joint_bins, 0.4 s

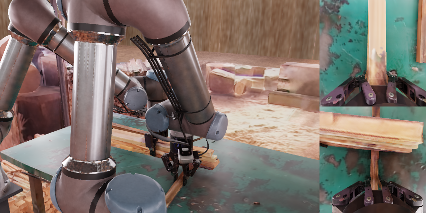R joints 89 -81 135 -145 -90 171, 403 -181 19, 1 0 -100, 16 -99 0, 27. L joints 46 -63 103 -130 -90 43, 517 -8 40, 0 0 -100, 100 5 0, 60. Camera -405 -634 570, 79 53 -30, 55 -83 0

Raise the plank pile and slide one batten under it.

130 129 126 130 129 136 0 128 129 130 124 127 127 57
